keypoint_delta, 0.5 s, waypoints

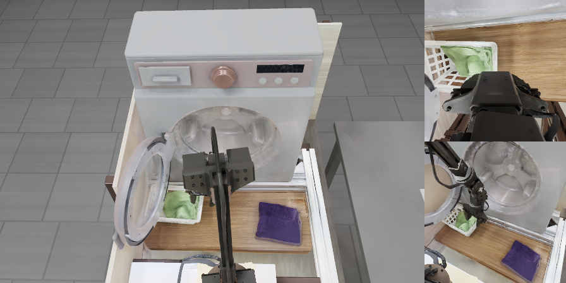R -55 836 448, -20 98 2, 97 20 -11, 39. Camera 927, -3 80 60, 100 4 0

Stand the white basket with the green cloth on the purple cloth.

R492534495505500500496498502
